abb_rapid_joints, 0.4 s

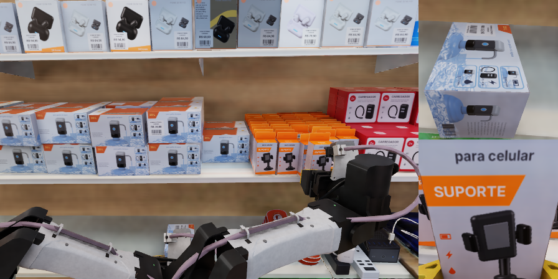R joints -63 69 67 4 -70 3, 276 -427 330, 99 13 2, 13 -99 -2, 51. L joints -71 99 62 -8 -67 -45, 273 -92 91, 96 4 -26, 5 -100 4, 93. Camera -321 -173 577, 96 1 -26, 1 -100 0
T_ROB_R: MoveAbsJ [-63.3,68.6,67.3,4.0,-70.2,3.4], vmax, fine, tool0;
T_ROB_R: g_MoveTo 51.0;
T_ROB_L: MoveAbsJ [-71.4,99.2,62.5,-8.0,-67.5,-44.6], vmax, fine, tool0;
T_ROB_L: g_MoveTo 92.7;

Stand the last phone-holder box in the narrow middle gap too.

T_ROB_R: g_MoveTo 10.4;
T_ROB_L: MoveAbsJ [-71.0,100.4,60.6,-7.8,-68.3,-44.8], vmax, fine, tool0;
T_ROB_L: g_MoveTo 93.9;
